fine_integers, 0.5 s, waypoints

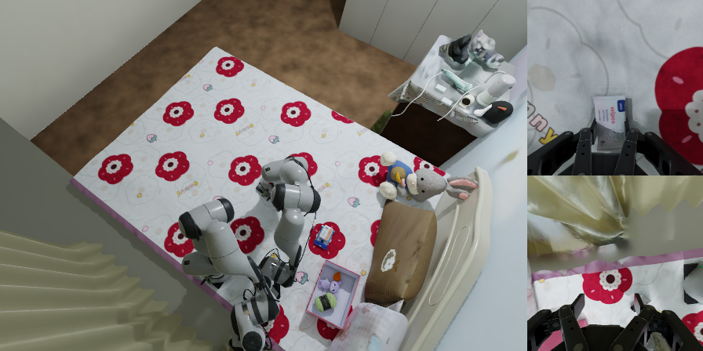R 348 -410 275, 0 -1 -100, -99 13 0, 82. L 253 -241 31, 0 -4 -100, 62 -79 3, 44. Camera 296 -279 1729, -24 32 -91, 80 60 0
34803,-40994,27526,20662,-23653,101,8194,25263,-24134,3129,29400,10117,-249,4357

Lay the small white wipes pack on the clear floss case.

34774,-41019,27538,20643,-23655,116,8185,25164,-23523,3224,29492,10151,-317,345
